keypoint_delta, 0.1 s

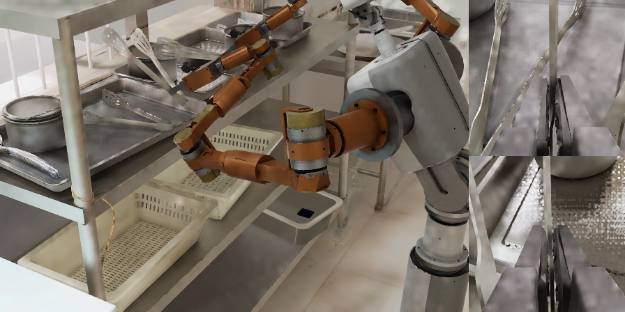R -29 652 1961, -80 59 10, 21 11 97, 2. L -170 675 1719, -85 50 16, 25 12 96, 2. Base. Camera 771, 0 46 89, 100 0 0

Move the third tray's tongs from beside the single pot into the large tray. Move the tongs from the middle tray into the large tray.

R500500500501501504499499496 L496519498502505495504506503 B500500500
